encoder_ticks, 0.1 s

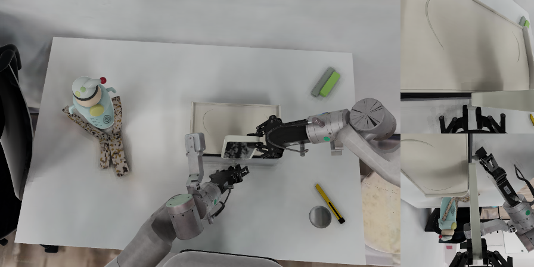R joints 72 61 -75 -106 -129 -24 -55, 373 -68 223, -2 78 -63, -100 -3 0, 13. L joints 6 12 39 -118 -72 28 53, 349 -42 31, 59 -44 -68, 4 -82 57, 12. Camera 111 32 1081, 30 2 -95, 7 -100 0
2864,2740,1197,847,580,1769,1418,13,2121,2183,2488,700,1227,2371,2654,12

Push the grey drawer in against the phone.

2859,2737,1193,850,576,1774,1419,0,2114,2183,2485,701,1225,2373,2653,0
